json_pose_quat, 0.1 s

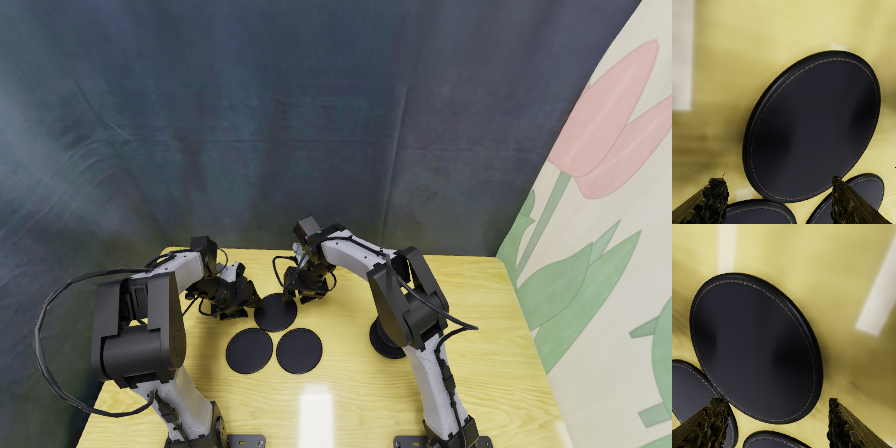R 331 97 44, -12 47 -87, 21 -85 -49, 51. L 305 201 41, 11 -48 -87, 22 -84 50, 52. Camera -116 -5 816, 68 -1 -74, 0 -100 1
{"right": {"position": [0.331, 0.097, 0.044], "rotation": [0.251, -0.960, -0.118, 0.033], "gripper": 0.051}, "left": {"position": [0.305, 0.201, 0.041], "rotation": [0.255, 0.959, 0.123, 0.027], "gripper": 0.052}}

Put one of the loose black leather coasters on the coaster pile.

{"right": {"position": [0.330, 0.097, 0.044], "rotation": [0.251, -0.960, -0.118, 0.034]}, "left": {"gripper": 0.051}}
